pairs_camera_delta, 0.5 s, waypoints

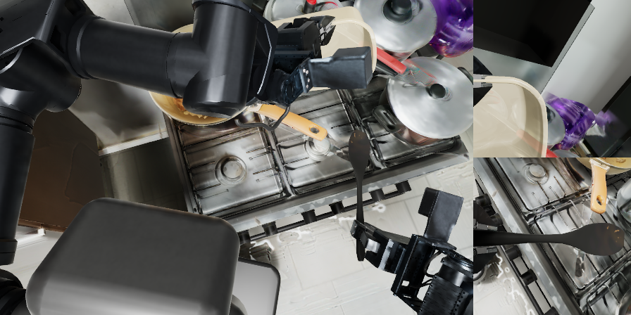R 248 144 644, -19 -18 96, 93 27 24, 17. L 151 -229 561, 57 -63 52, 28 75 60, 3. Camera 856, 0 -30 -96

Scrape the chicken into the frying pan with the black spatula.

R: position x=+5 y=+12 z=-3 rotation rx=-0.4 ry=+0.8 rz=+2.5 grip=-17 | L: position x=+12 y=+2 z=+2 rotation rx=-2.8 ry=+0.0 rz=+1.0 grip=-3
